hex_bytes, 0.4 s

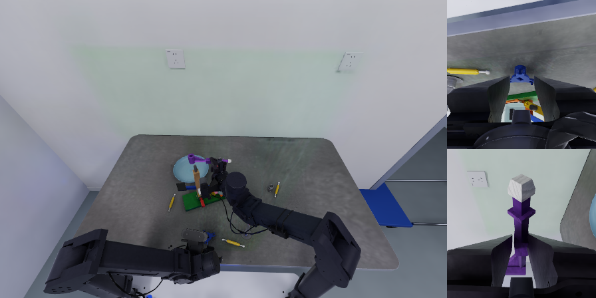R -44 548 474, -47 1 88, 1 100 -1, 16. L -79 799 240, 13 77 63, -98 0 21, 30. Camera 849, 0 71 70, 100 0 0

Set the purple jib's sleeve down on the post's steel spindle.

7FF7F9802800800800FFF800800800800800800A4B
